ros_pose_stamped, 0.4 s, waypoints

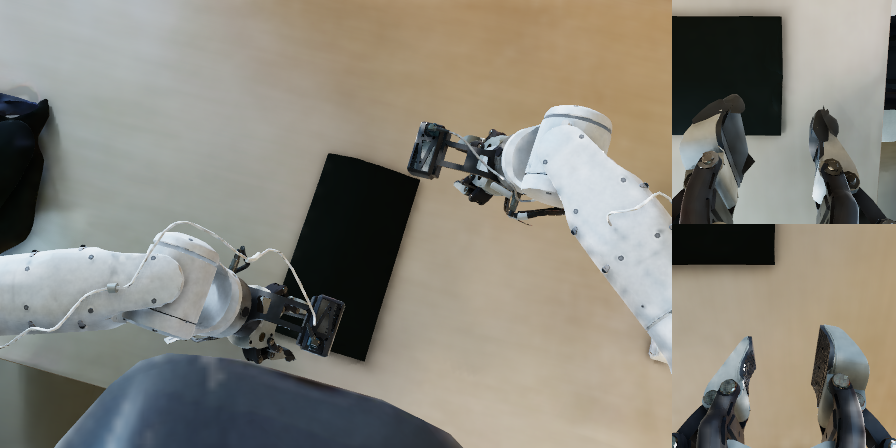R 526 -136 133, 18 33 -93, 98 -5 17, 44. L 233 48 133, -3 -50 -87, -100 5 1, 44. Camera 193 -25 1025, 22 6 -97, 25 -97 0
right_pose: {position: {x: 0.5263, y: -0.1357, z: 0.1332}, orientation: {x: -0.700, y: -0.687, z: -0.183, w: 0.056}}
right_gripper: {position: 0.0445}
left_pose: {position: {x: 0.2327, y: 0.0476, z: 0.1328}, orientation: {x: 0.665, y: -0.701, z: 0.176, w: 0.191}}
left_gripper: {position: 0.0440}

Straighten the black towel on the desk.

right_pose: {position: {x: 0.5274, y: -0.1420, z: 0.1375}, orientation: {x: -0.700, y: -0.687, z: -0.186, w: 0.056}}
right_gripper: {position: 0.0453}
left_pose: {position: {x: 0.2346, y: 0.0553, z: 0.1373}, orientation: {x: 0.664, y: -0.701, z: 0.179, w: 0.189}}
left_gripper: {position: 0.0448}
